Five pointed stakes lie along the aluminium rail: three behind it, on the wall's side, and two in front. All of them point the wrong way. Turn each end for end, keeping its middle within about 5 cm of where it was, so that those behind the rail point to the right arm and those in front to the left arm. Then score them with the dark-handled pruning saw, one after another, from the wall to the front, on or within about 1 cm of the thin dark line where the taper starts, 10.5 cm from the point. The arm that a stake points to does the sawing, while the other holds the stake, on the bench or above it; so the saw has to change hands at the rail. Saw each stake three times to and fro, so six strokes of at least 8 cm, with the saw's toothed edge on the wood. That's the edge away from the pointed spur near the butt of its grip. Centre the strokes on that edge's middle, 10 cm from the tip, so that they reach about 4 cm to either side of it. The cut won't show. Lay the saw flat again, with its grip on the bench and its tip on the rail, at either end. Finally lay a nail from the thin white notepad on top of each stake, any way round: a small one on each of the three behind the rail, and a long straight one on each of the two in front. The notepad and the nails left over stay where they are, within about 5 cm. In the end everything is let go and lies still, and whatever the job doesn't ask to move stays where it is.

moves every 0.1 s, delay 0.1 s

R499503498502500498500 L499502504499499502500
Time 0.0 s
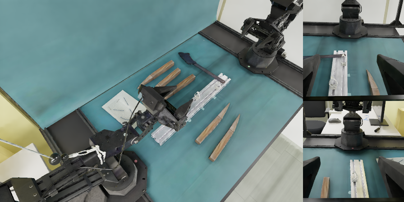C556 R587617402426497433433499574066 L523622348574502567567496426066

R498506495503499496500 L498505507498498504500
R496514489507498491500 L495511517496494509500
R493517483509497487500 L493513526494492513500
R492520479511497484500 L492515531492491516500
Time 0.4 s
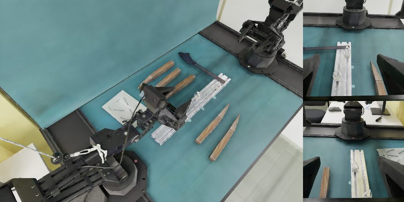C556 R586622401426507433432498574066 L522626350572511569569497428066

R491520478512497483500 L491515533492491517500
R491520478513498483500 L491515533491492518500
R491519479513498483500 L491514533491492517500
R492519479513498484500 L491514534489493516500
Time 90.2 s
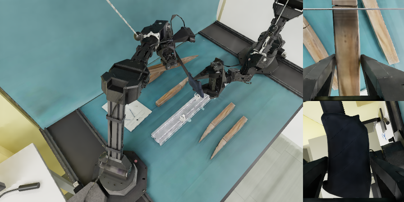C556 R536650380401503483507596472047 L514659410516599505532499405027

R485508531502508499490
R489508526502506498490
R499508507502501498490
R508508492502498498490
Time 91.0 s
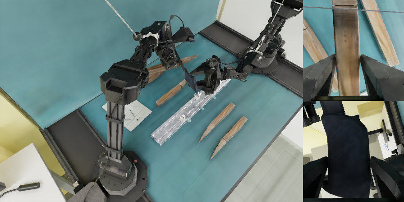C556 R534650383401503486507596472047 L514659410518598505532499405027

R529507465502490499490
R529507467502490499490 L499500500500500498490
R526507472502491498490
R523507477502493498490
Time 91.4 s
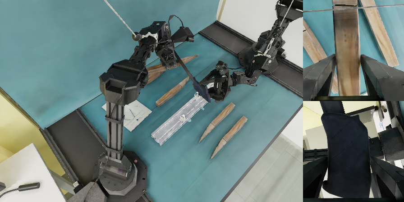C556 R543650371403502475509596473047 L514659410520598505532499405027

R509507493501497499490
R498506506501501499490 L501499500501500499490
R486507522501506499490
R478507533502509498490 L501500500501500498490
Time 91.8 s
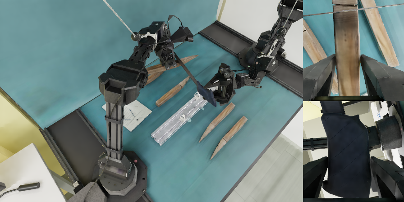C556 R545650368404502472510596473047 L514659410520598506532499405027

R476508537502510498490
R477507537501510498490
R479507537501510499490
R480507536501509499490
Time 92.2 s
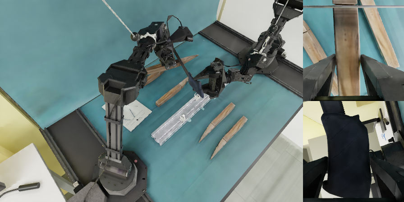C556 R536650380401503484507596472047 L514659410522597507532499405027

R484507532501508498490 L500500499500500499490
R488508526502506498490
R499507508502501498490 L499500500500500499490
R508507491502497498490
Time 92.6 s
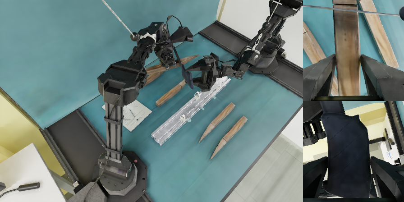C556 R530650390400503493505596471047 L514659410523597507532499405027

R518506476502493499490 L500500500501500498490
R525506466502490499490
R527506462502490499490
R529506463501490499490 L500500500500500498490
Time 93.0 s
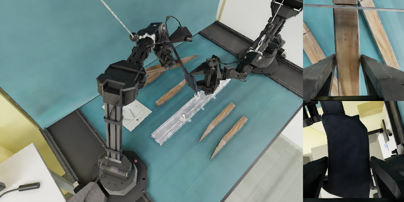C556 R534650383401503486507596472047 L514659410524597507532499405027

R529507465501490499490
R528507467502490499490
R520507478502493498490
R517507484502495498490 L501500500501500499490
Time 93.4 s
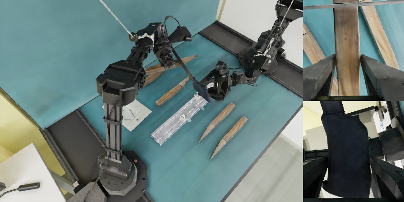C556 R543650371403502475509596473047 L514659410525596507532499405027

R516507485502495499490
R514506487501496499490
R510506492501497499490
R506506497
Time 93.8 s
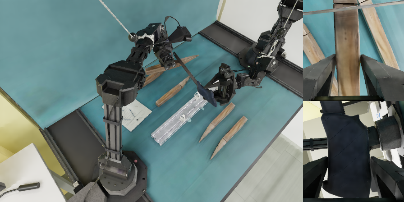C556 R546650367404503471511596474047 L514659410526596508532499405027

R504500499
R504495499
R504491499
R504489499
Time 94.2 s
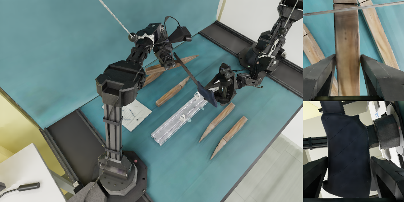C556 R547650367404504471512596474047 L514659410526596508532499405027

R504488499
R503489498
R503488498
R503489498
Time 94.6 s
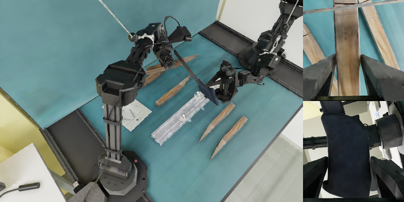C556 R547647367404504471512596475047 L514659410526596508532499405027

R503490498
R503494498
R503496498
R503497497
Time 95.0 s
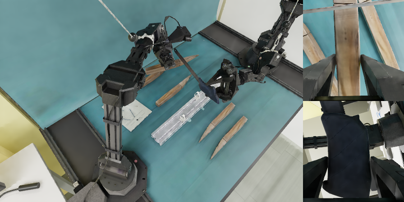C556 R547645367404504471512596475047 L514659410526596508532499405027

R503497497
R503497497
R503498498
R502498498
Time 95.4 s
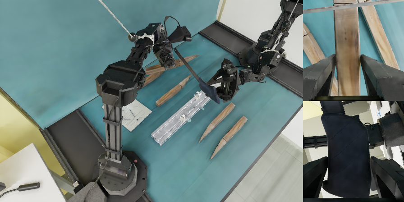C556 R547644367405504471512596475047 L514659410526596508532499405027

hold
hold
hold
R508499502 L498504499499497500490
R515498505 L495507499499494500490
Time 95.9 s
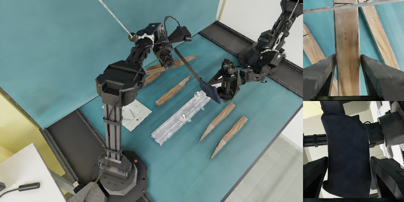C556 R548644367405504470512596474047 L514659410526596508532499405027

R527499509 L492511498499490500490
R536501513 L488512499500488501490
R538502514 L487512499500487502490
R539504514 L487513499500486502490
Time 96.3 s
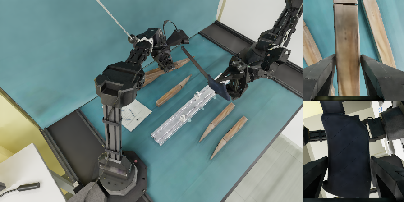C556 R557642369405503470512596473047 L512664409525596509542498409027

R539507515 L487513498500486501490
R538508514503500499490 L487513498500487501490
R531508512503500500490 L486518498500486502490
R524508511503500500490 L486523498500484502490
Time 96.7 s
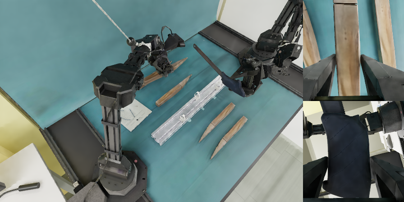C556 R571641372405503469512596473047 L508669408521597512557498418027

R513508509503501500490 L489531499500489502490
R505508506503501499490 L493535500500494501490
R501508505503501499490 L495535500500497501490
R500509504503500499490 L497534500
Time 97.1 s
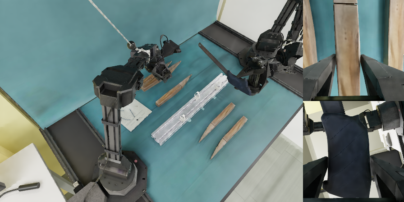C556 R575641373405503469512596473047 L505678407518597516565500424027

R500509504 L497529500
R500508503 L498525499
R500507502 L498522499
R500505501 L498519499
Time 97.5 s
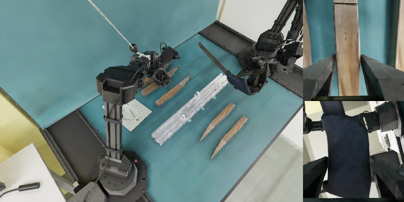C556 R576642374405504469512596474047 L505686407518597516567500425027

R499505501 L498516499
R499503500 L498515499
R499502501 L498514499
L498515499
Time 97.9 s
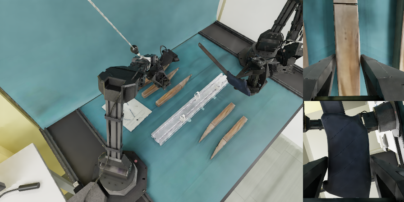C556 R576643374405504469513596475047 L505690407518597516567500425027

L498514498
L498511498
L498508498
L498506499
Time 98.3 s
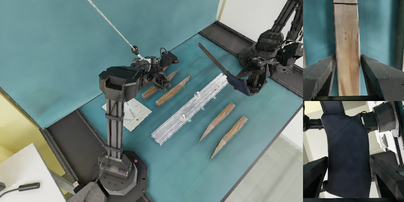C556 R576643374405505469513596475047 L505692407518597516567500425027

L498506499
L498504499
L498503499
L498502499
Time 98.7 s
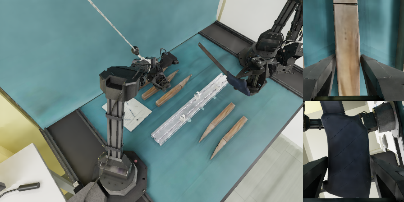C556 R576643374405505469513596476047 L505693407518597516567500425027

L499502499
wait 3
L499500500499500500520
L499500500499500500520
L500500500500500500517
L502498501
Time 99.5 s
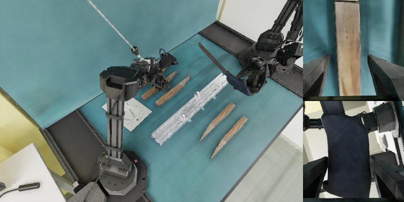C556 R576643374405505469513596476047 L504694406517597514567499426045

L503498501
L503498501
L503498501
L502495500
L501491500
L499483500
L500473500
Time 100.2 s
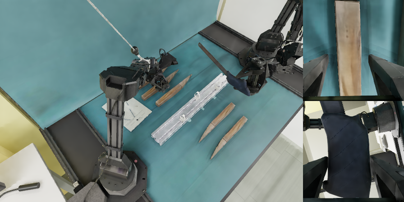C556 R576643374405505469513596476047 L504694406517598514567499425046

L505468500500500500500
L510468499499500501500
L522472496496500504500
L534476494494501506500
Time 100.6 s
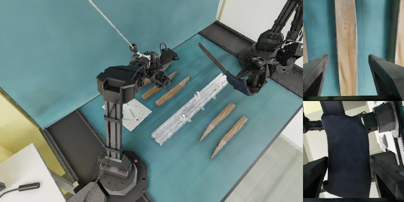C556 R576643374405505469513596476047 L505686405515598511567498426046

L533482494494502506500
L529489493495502506500
L523492495496501506500
L520493497496500506500
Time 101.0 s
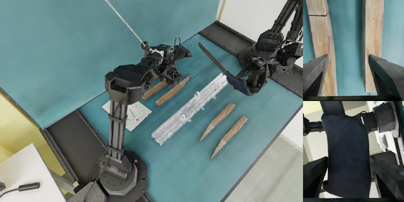C556 R576643374405505469513596476047 L515680403508600504566498425046

L519493497497500505500
L516495497498500504500
L513495499499500503500
L511496499499500502500
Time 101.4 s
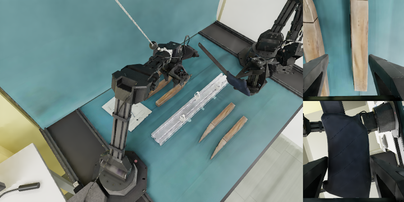C556 R576643374405505469513596476047 L520679401502600500566499425046

L511495499499500502500
L510496499499500502500
L511496499499500503500
L509496500
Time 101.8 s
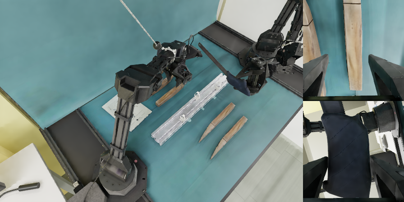C556 R576643374405505469513596476047 L522678401500600499566499425046

L506497500
L504498500
L503498501
L503498501
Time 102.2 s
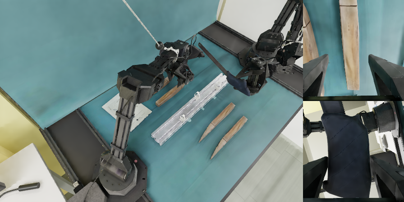C556 R576643374405505469513596476047 L524678400498600498566500425046

L503498501
L502499500
L502499500
hold
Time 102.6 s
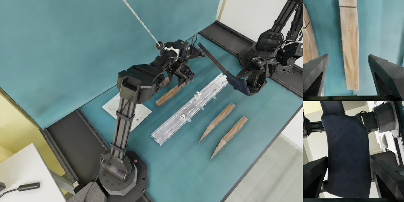C556 R576643374405505469513596476047 L524677401498600498566500425046

hold
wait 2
L497509497
L494520494
L492528492
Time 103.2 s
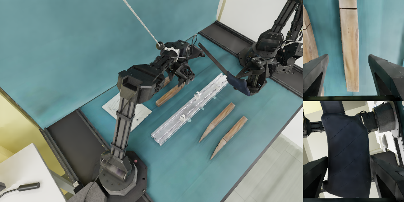C556 R576643374405505469513596476047 L524679401498600499566500425046

L493527493
L494524494
L494522494499499501500
L494519495
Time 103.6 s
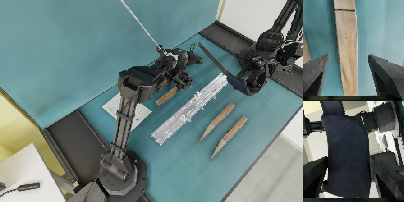C556 R576643374405505469513596476047 L523686399499600500566501425046

L495514496
L496513496
L496513496
L496513496
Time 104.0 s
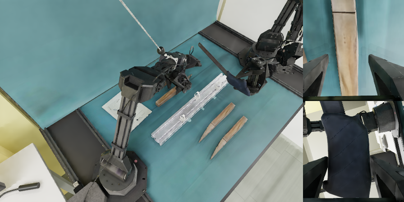C556 R576643374405505469513596476047 L523690399498600500567501425046

L496512496
L496512496
L497509497
L497507497
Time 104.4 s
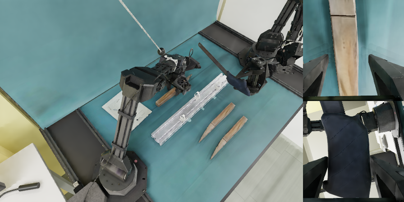C556 R576643374405505469513596476047 L523693398498600500567501425046

L496505497
L497504497
L496504496
L497503497
